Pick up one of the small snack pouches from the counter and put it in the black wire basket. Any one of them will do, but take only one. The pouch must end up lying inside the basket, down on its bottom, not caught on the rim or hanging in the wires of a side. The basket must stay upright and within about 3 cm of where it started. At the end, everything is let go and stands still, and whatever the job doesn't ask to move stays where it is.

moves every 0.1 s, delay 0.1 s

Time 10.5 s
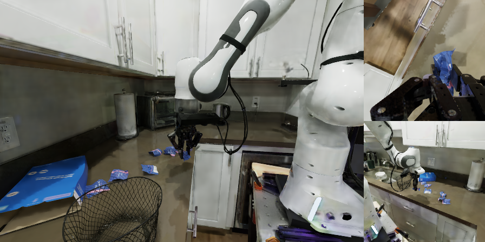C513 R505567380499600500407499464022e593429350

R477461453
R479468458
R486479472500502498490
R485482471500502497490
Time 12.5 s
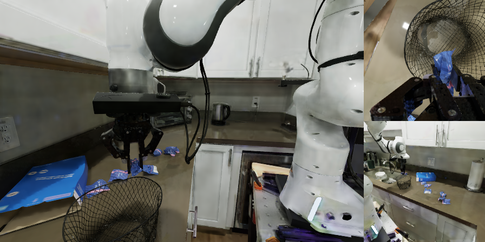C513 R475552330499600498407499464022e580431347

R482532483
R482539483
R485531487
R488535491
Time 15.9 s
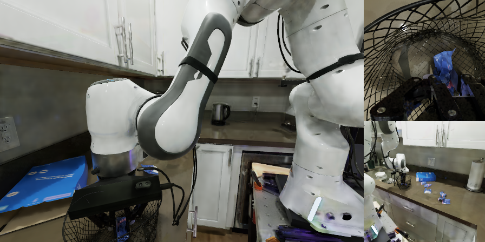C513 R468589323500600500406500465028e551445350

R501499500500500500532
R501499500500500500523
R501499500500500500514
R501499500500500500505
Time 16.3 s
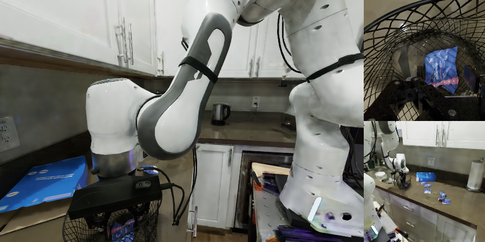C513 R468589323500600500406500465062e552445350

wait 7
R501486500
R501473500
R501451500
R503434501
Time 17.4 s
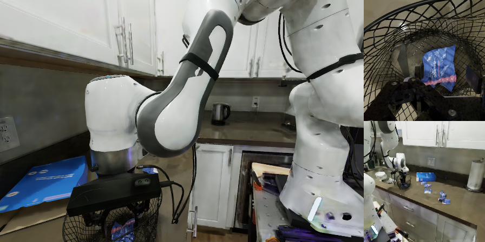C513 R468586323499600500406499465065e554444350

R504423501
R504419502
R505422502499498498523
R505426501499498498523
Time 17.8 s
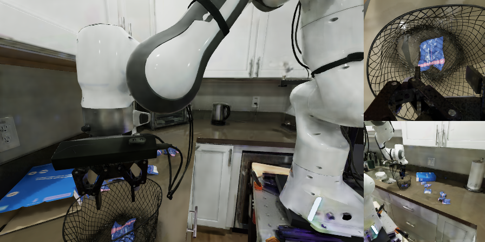C513 R467565323499600501406499467067e565437348

R505451501498498498519
R504473500498498498510
R503492499497498498500
R502502499497498498500
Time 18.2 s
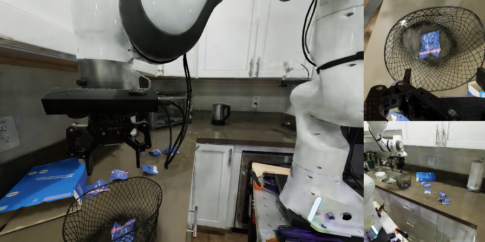C513 R468549323498600503406499467088e575433346

R502504498497498498500
R502504498497498498500
R501503499497498498500
R500503499
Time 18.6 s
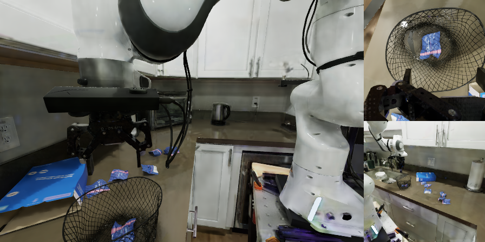C513 R468549323499600501406500466088e575432346

hold
hold
R499499498
R499498499
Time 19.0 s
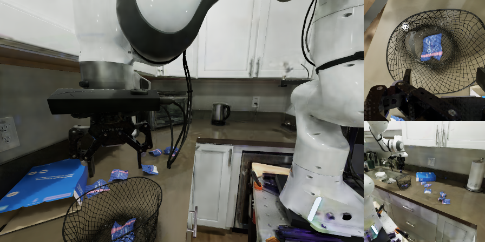C513 R469550323500600500406500465088e575433347

R498498500
R498498500
R498498500
hold
hold
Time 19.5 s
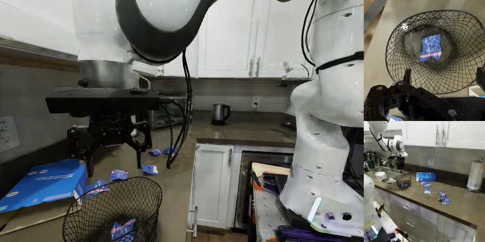C513 R468549323500600499406500465088e575433347

hold
hold
hold
hold
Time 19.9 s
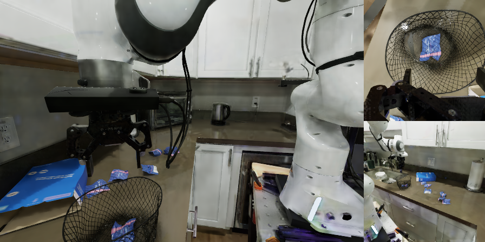C513 R468549323500600499406500465088e575433347

hold
hold
hold
hold
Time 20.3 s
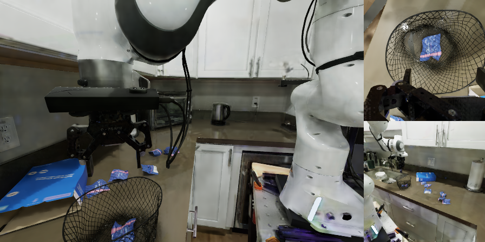C513 R468549323500600499406500465088e575433347

hold
hold
hold
hold
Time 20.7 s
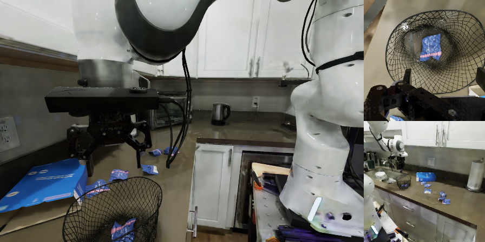C513 R468549323500600499406500465088e575433347

done
